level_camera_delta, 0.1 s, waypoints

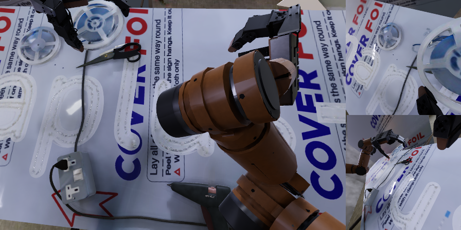R 142 414 269, -74 51 43, -51 -85 13, 61, tips -95 -72 151, -111 -134 154, -87 -153 152, -37 -91 43, -19 -109 35. L -277 425 386, -15 97 -18, 33 22 92, 123, tips -86 32 171, -163 188 128, -138 210 128, -37 91 42, -19 109 35. Camera 558, -7 97 25, 100 7 0

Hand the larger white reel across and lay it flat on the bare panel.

R412503534513509535499t500500500i501501500m501501500r500500499l500500500 L593486481500498498497t500500500i500500500m500500500r500500500l500500499
